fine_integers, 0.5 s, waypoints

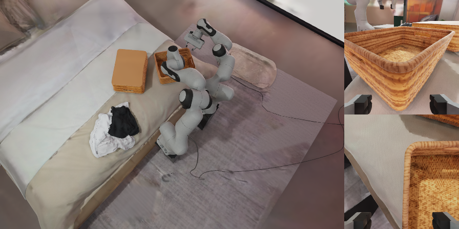R -418 207 683, 0 0 -100, -84 55 0, 66. L -531 591 561, 7 -89 -46, -99 -10 4, 63. Camera 184 -469 2010, -24 26 -94, 74 67 0
-41761,20656,68318,14966,-27601,29,6637,-53112,59108,56079,16531,-14539,9656,6332

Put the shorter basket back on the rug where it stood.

-39181,25711,60231,14642,-27829,-128,6585,-53065,59065,56057,16528,-14526,9675,6547
